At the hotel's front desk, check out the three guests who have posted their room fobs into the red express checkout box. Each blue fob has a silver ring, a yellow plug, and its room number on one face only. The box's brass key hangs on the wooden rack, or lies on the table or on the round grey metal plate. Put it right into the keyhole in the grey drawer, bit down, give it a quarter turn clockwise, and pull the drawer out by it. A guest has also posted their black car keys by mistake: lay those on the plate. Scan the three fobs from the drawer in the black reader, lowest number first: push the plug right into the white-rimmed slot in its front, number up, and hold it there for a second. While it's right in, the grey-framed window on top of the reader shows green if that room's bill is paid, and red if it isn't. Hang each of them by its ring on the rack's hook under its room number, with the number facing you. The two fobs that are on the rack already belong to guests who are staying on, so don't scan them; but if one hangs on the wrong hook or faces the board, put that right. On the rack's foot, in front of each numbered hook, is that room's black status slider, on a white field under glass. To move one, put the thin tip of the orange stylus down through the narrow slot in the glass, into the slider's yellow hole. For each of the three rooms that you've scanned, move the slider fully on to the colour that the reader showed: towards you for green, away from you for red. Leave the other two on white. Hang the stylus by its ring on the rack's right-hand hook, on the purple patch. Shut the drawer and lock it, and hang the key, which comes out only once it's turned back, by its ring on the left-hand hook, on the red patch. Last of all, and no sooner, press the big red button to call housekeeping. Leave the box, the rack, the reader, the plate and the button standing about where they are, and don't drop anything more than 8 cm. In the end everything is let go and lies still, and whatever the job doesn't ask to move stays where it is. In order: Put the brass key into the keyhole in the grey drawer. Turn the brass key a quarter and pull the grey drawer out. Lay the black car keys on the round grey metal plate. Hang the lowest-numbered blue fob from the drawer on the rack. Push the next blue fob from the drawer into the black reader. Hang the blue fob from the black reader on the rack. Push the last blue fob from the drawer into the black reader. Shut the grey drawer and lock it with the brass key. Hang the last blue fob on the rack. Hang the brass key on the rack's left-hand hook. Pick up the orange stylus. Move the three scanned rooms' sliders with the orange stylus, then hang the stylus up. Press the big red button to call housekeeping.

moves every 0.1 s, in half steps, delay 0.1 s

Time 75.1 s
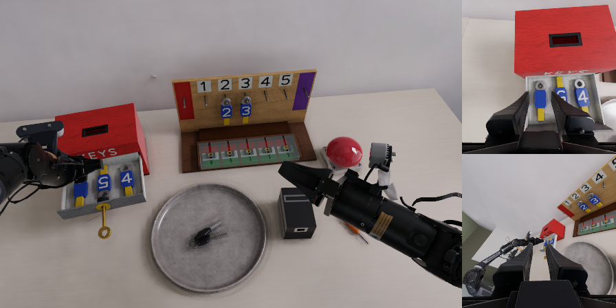C552 R523600318419504559533585541025 L416643346489587547598501522042

hold
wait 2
L499512506
L497524514502500500500
L496542524
L493552531
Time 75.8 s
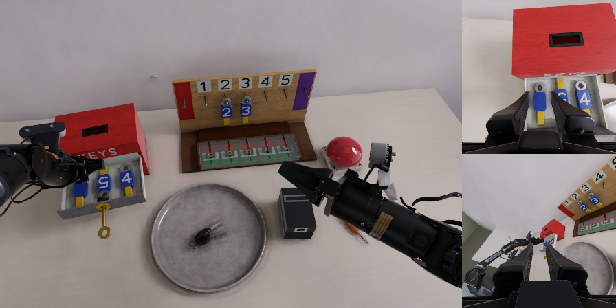C552 R523600318419504559533585541025 L416646348489587548598500522042

L493544525
L494530519
L497512512
L497502506
L498498504
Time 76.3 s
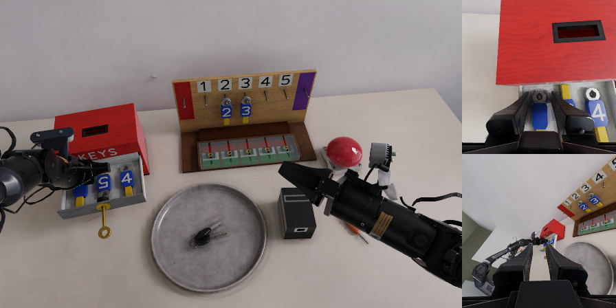C552 R523600318419504559533585541025 L415653352489587548598500522042

hold
hold
hold
hold
R496498498507498493507 L498500500500500502460
R494498497513496489507 L500500500500500502460
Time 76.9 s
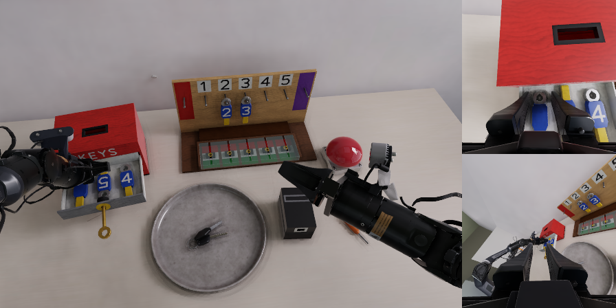C552 R523600318419504558534585541028 L415653352489587548598500522026

R487496491533492473500 L500500500500498500474
R479492486552486461500 L500500500500500500477
R472490483571482451500 L502500500500500500477
R468490479580478446500 L502500500500500500477
R464492474586476445500 L502494498
